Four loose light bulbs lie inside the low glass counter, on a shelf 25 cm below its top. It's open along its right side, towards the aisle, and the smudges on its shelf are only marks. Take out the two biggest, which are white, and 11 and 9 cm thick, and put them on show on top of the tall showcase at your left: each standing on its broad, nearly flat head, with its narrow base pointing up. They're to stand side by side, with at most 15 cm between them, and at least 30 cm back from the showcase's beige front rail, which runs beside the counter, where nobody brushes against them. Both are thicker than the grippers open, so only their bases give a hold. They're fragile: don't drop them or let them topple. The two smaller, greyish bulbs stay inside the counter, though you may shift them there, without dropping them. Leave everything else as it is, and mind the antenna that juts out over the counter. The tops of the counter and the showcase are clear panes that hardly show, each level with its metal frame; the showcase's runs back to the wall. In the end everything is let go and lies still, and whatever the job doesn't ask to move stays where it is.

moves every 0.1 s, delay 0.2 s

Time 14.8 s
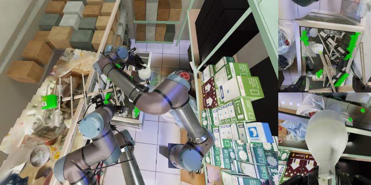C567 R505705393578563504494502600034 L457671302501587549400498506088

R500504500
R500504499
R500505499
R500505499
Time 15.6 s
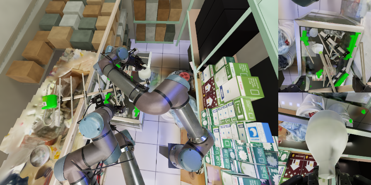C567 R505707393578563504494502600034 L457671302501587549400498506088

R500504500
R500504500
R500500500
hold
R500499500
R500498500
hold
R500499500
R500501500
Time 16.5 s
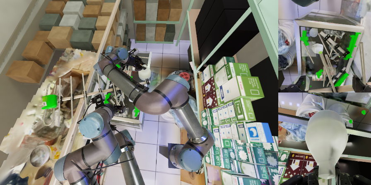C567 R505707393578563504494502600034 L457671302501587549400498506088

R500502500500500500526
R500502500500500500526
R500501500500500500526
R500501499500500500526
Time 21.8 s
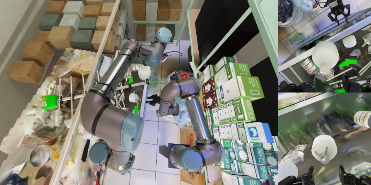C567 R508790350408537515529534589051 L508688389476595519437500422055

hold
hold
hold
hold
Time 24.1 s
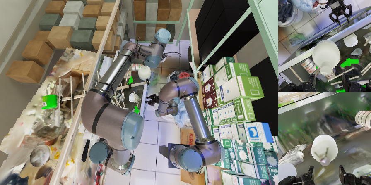C567 R503792352409538515528531591051 L507691391477595520434500425055

R463515505 L490546511499504501500
R473512503 L490542510
R483509501 L492533507
R490506500 L494525505
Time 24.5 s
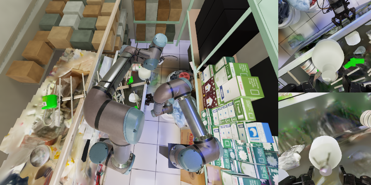C567 R492795354409538515527529592051 L505701394477595520431498428055

R494504499 L496518503
R497503499 L497513501
R498503499499500500460 L498509500499500500460
R499502499499500500460 L498506500499500500460
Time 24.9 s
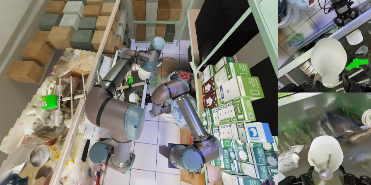C567 R490796354409538515527529592051 L504706395477595520431498428055

R500502499500500500460 L498505499499500500460
L499504499
R500500500500500500460 L499504499499500500460
R500500500500500500472 L499503499499500500466
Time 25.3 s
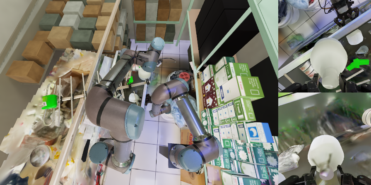C567 R489796354409538515527529592028 L503707396477595520431498428033

R500500500500500500471 L499503499499500500466
R500500500500500500471 L500503499499500500466
L500503499
L500503499
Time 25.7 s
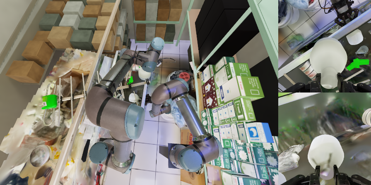C567 R489796354409538515527529592028 L503707396477595520431498428033

L500503499
L500503499
R500498500 L500502499
R500497500 L500500499
R504494500 L500494499
R509491499 L500488499
R511488499 L500483499
R513487499 L500479500
R510489500 L500480501
R507492500 L500484501
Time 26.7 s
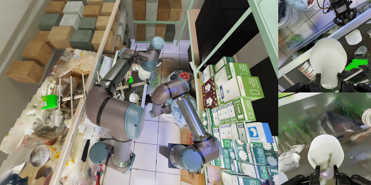C567 R491795353409538515527529592028 L503706395477596518431497428033

R504494501 L500489501
R502496501 L501492501
R501496501 L501494501
R501497501 L501495500
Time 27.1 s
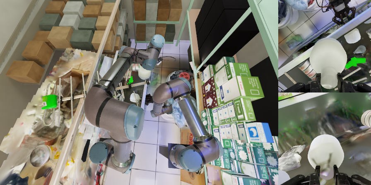C567 R493794353409538515527529592028 L503703395477596519431497428033

R501497501 L501497500
hold
hold
hold
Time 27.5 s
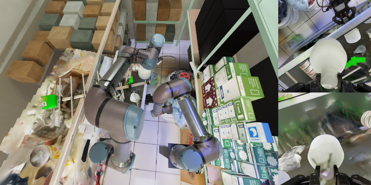C567 R493793353409538515527529592028 L503702395477595519431498428033

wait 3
R506496502496502498490 L491493500501498500490
R512492504492505496490 L482485500501497500490
R523484507485509494490 L466470500502494499490
R532478509480513491490 L452457499502492498490
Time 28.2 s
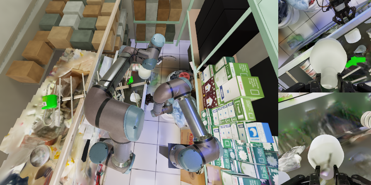C567 R494792353409539515528530591028 L503701395477595520431498428033

R539474511476516489490 L438445498503490497490
R544471512473518488490 L428436498504488496490
R547469512472521486490 L421430497505487496490
R549468512470523485490 L417427497505487495490
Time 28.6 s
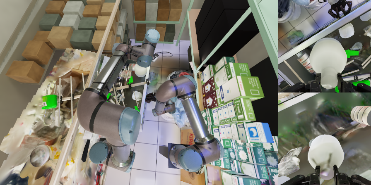C567 R501787356414548517540542581028 L491690396477595520436501423033

R551466512470524485490 L415426495505487495490
R552465512469526484490 L413426495505486495490
R551462512470527484490 L414427494505487496490
R550460512470528484490 L415430493505487496490
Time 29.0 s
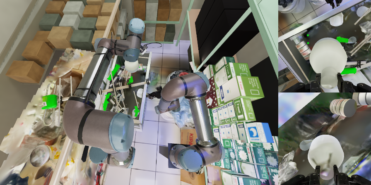C567 R513779360425563519560554560028 L471672395479595522445507417033

R548457512471528484490 L418435491505488497490
R545454512472528485490 L421439490505488497490
R542448513473528486490 L424445488504489498490
R538443513474529486490 L426449487503490498490
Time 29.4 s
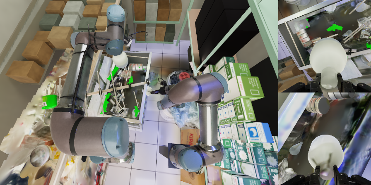C567 R525769363438577517578556530028 L451656393479595524455512412033

R532435516474529487490 L429455486503490499490
R527430517475529488490 L431460485502491499490
R519423520475529488490 L429464483501491500490
R512418521475529489490 L427467482501491500490
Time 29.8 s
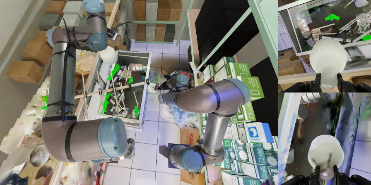C567 R533755367451586512587549498028 L433644390478594524463515408033

R501416524476529489490 L421470479500491501490
R490416525476528490490 L415472477500490501490
R479420526477526491490 L410476475500490502490
R471425527478524491490 L406478473500489502490
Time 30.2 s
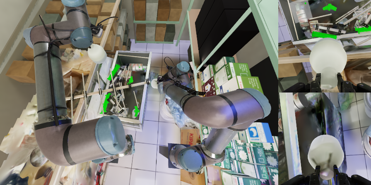C567 R536736372461592504587538467028 L415637386476594523470516406033

R461432528479522492490 L404482471499489502490
R453438530480521493490 L403484470499489502490
R442448532479521494490 L402487468498489502490
R433457534478522494490 L400489467498490502490
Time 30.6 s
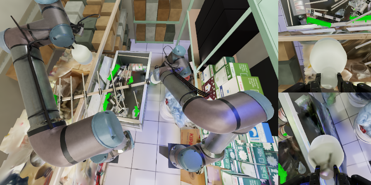C567 R528719379468594494580524445028 L392632379472594521479515403033

R428477535478521495490 L400491466498490502490
R425494534478521495490 L400494465498490502490
R441514526483516496490 L402496465498490502490
R458528518488511497490 L404498464497490502490
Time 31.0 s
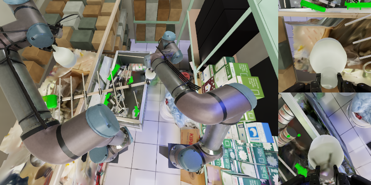C567 R513709387470594482569509428028 L368629372469594517487513402033

R475527510493506498490 L408500464497491502490
R486521505496503499490 L411501464497492502490
R493513502 L414504464496492501490
R496508501 L415506463496492501490
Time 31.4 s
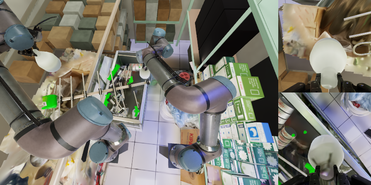C567 R503715391470592476562500422028 L346628363466593512495511401033

R497505501 L415510462496492500490
R498503500 L414514460496493499490
R498502500 L418522461496493498490
L422529462496494496490
